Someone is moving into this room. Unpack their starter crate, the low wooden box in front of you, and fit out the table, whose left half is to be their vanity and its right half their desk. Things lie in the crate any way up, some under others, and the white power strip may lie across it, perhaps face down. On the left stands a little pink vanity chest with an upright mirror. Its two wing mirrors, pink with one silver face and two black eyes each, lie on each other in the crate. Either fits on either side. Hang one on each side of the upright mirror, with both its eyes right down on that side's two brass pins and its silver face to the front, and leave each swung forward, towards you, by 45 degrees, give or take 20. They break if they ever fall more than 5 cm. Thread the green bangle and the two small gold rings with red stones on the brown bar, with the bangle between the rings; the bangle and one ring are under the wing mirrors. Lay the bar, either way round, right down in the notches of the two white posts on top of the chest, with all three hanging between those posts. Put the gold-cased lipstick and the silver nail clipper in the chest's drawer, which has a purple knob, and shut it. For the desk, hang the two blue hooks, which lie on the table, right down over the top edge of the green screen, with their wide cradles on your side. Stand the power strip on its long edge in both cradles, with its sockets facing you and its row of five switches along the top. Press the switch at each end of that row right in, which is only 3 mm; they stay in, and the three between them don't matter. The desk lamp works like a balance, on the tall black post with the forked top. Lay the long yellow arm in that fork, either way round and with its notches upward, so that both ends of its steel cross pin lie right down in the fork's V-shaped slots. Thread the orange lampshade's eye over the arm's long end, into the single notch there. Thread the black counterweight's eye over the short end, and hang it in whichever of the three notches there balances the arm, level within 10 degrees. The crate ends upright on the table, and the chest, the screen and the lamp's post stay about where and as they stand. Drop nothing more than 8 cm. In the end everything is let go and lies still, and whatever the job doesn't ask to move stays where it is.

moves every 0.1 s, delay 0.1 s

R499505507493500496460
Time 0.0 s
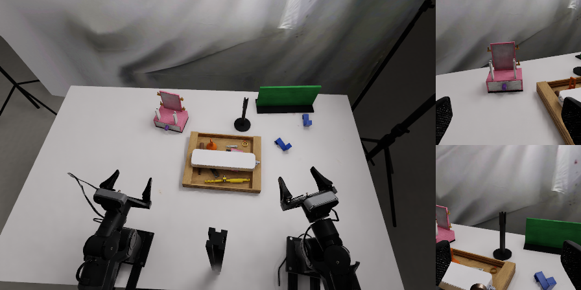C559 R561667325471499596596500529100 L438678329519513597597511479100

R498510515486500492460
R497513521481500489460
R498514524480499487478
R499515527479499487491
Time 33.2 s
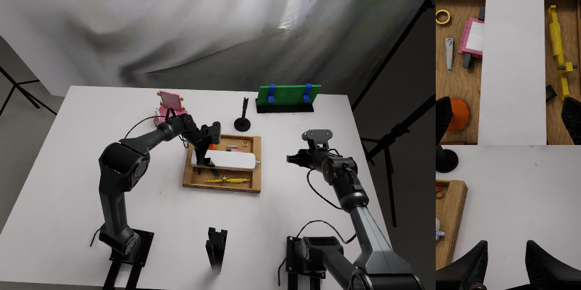C559 R576681348498579561600501501034 L500710365549587495493498400100

R501499491
R501500493
R500501494
R500501495
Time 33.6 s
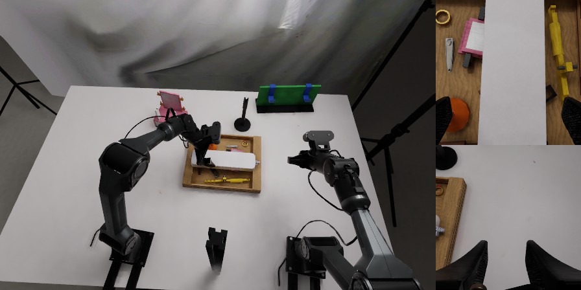C559 R576680347499580560600501500034 L500710365549587495493498400100

R500502495
R500502495
R500502496
R500501497
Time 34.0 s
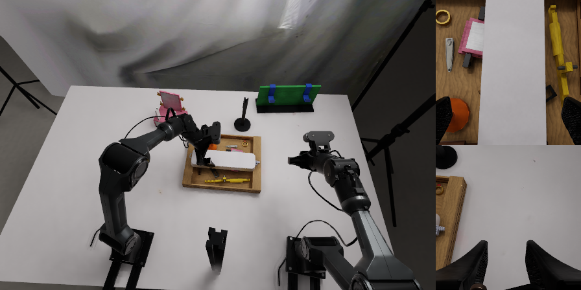C559 R576680346499580560600501500034 L500710365549587495493498400100

hold
hold
hold
hold
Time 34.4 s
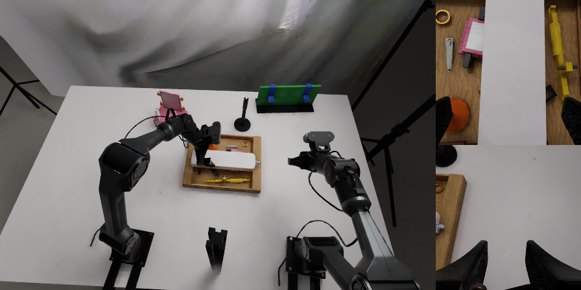C559 R576680346499581559600501500034 L500710365549587495493498400100

L504508498
L508515496499501499500
L510518495
L509518495498500498500
L506515496
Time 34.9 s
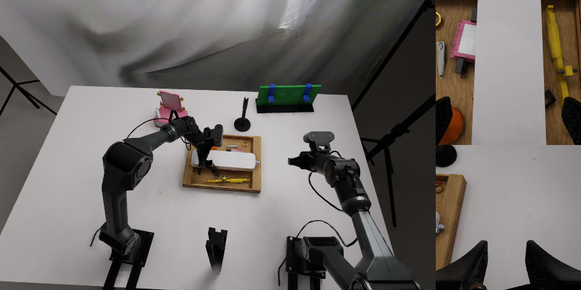C559 R576680346499581559600501500034 L502714363549587493491497400100

L505512498
L504511499
L504511499
L504511499
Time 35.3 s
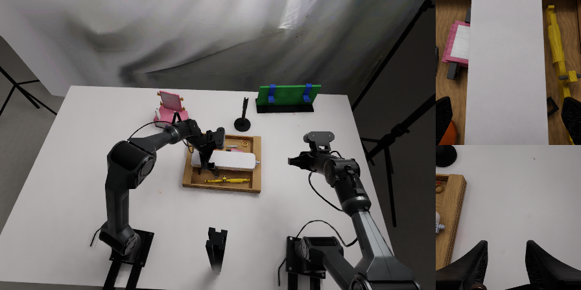C559 R576680346499581559600501500034 L504717363550586492491496401100

L504511499
L503509499
L501507499
L500504499
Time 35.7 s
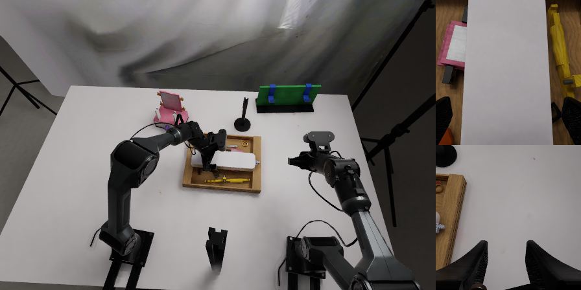C559 R576680346499581559600501500034 L506720362550586492491496401100

L500503499
L499503499
L499503499
L499502499
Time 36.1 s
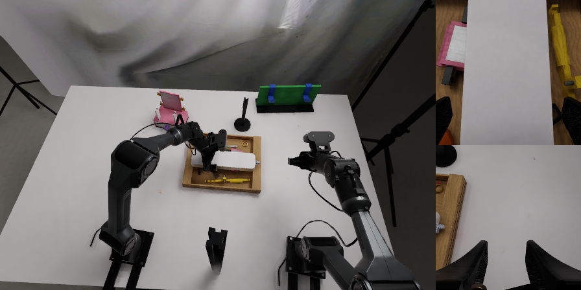C559 R576680346499581559600501500034 L506720362550586492491496400100

hold
hold
hold
hold
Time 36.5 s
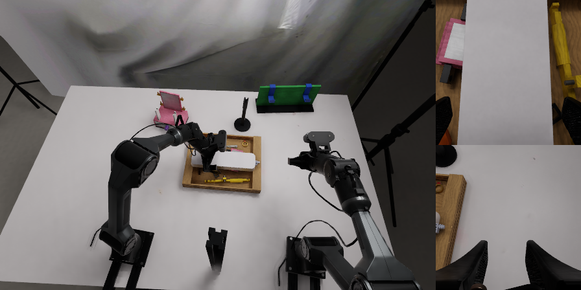C559 R576680346499581559600501500034 L506721362550586492492496400100

L500500500500501500460
L500500500500501500460
L500500500500501500460
L500500500500500500460
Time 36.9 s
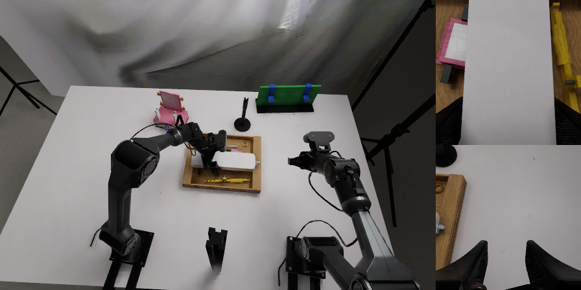C559 R576680346499581559600501500034 L506721362550586493492496400071

L500500501500500500460
L500500501500500500460
L500487500
L500475500
L500463500
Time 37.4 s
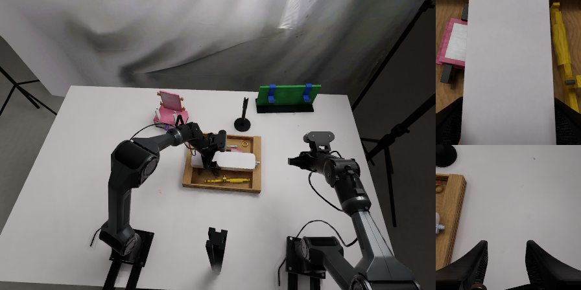C559 R576680346499581559600501500034 L505720362550586492492496400071

L501453501
L502461503503500498490
L502473503503500498490
L501484502
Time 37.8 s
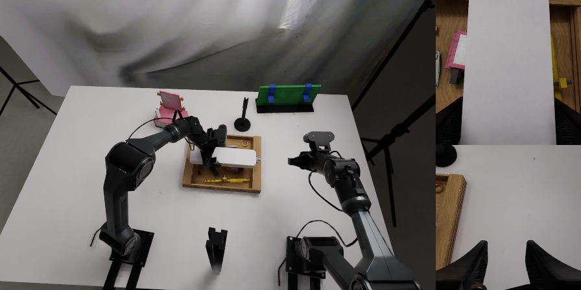C559 R576680346499581559600501500034 L505712362549587492492495400071

L501488502
L501488502
L501487502
L502489502
L501492502
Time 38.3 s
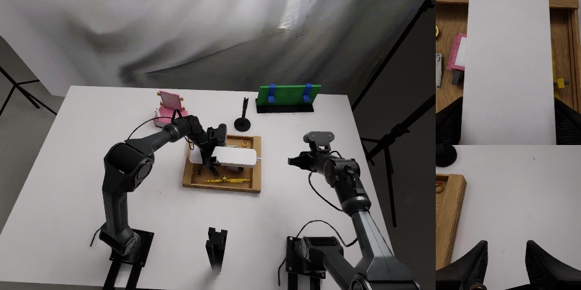C559 R576680346499581559600501500034 L505710362550586492491496400071

L501496502
hold
hold
hold
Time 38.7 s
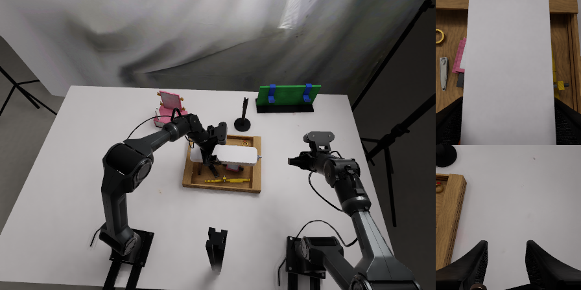C559 R576680346499581559600501500034 L506708363550586493491497400071

hold
L500494494494494498490
L500488488489488495490
L500483482485484493490
L501482479483482492490
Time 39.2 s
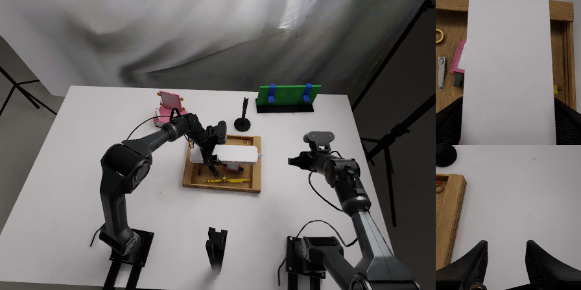C559 R576680346499581559600501500034 L506706361553585492498492400071

R485501498501502508540 L501483479482482492490
R470503495501504516540 L501483480481482491490
R459502493502505522540 L501482480481482491490
R455500494503506525529 L501482481481482491490
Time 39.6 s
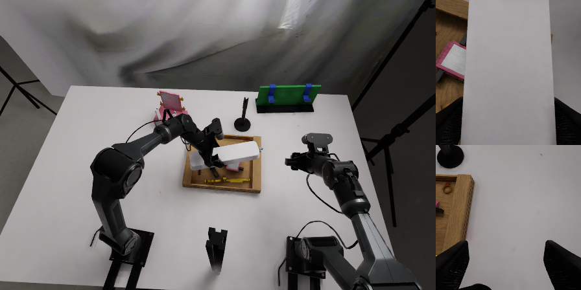C559 R572681344493580559599511497074 L506699355561578488516474405071

R456498494503506525516 L501482481481482491490
R457497494503506525505 L501482482481482491490
R459496494503506525500 L501482482481482491490
R460495493502506526500 L501481482481482491490
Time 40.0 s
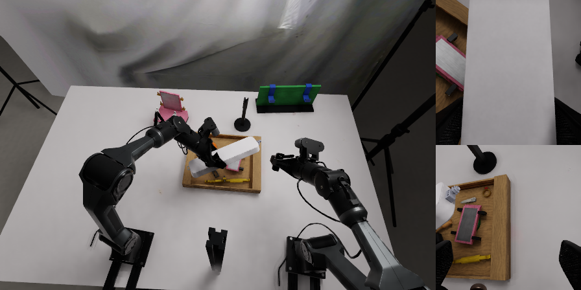C559 R558682342477574563593537491097 L506693349570571487531455416071

R462494493502505526500 L501481483481482491490
R463493493502505526500 L501481483481482491490
R464492493502505526500 L501481484481483491490
R465490493501505526500 L501481484481483491490
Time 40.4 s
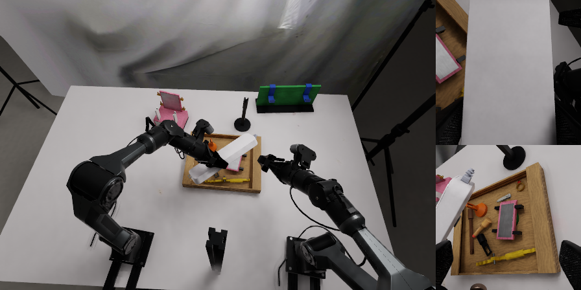C559 R545681339461564566578561486097 L506686344577563489542437434071

R468489493501504526500 L501482485481483491490
R469488493501504526500 L501482486481482491490
R471487493501504526500 L500482487481482491490
R472486493500504526500 L500482488482482491490
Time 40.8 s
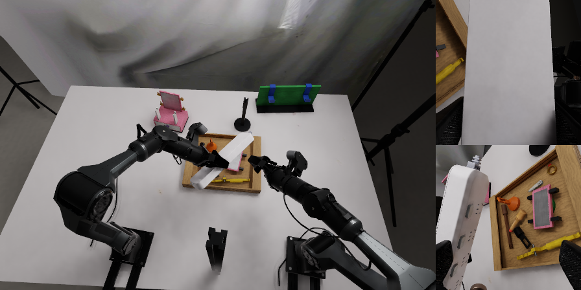C559 R535679337449551569557580483097 L506679339584554493546423456071

R475485493500503526500 L500482489482482490490
R476485492500503526500 L500483490482482490490
R478485492499503526500 L500484489481483490490
R478485492499502525500 L499484489481483490490
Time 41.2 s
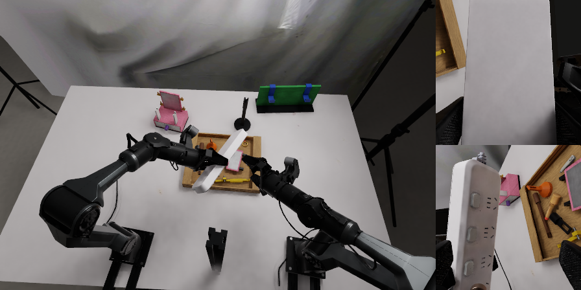C559 R527675334439534572530593481097 L506672335589546500545413481071

R480484493499502525500 L498484489481484490490
R481485493498502525500 L498484490481484490490
R482485493497502525500 L496485491481484490490
R483485493497502525500 L495485492481484489490
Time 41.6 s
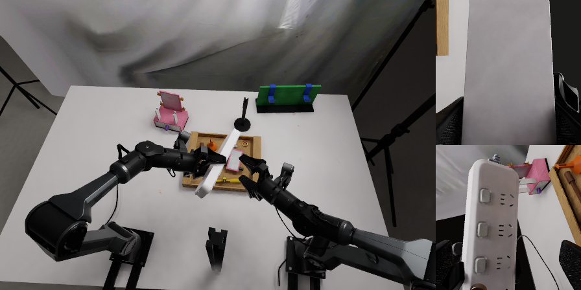C559 R520670332434516573502598480097 L505666331592537508537407507071

R486488496498502521500 L496491495487489493490
R489491498498502516500 L498497498493493496490
R490493499499502512500 L500501500497497499490
R490495498499502511500 L501503501
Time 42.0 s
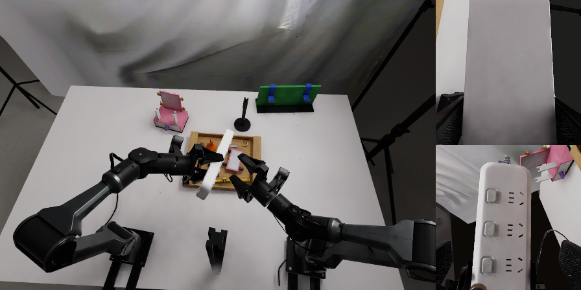C559 R516666331434503575479595477097 L504662329593533515529407522071

R492496499499501509500 L501503501
R495497499500501506500 L501503501
R496499499 L500503501
R496500498 L500503501
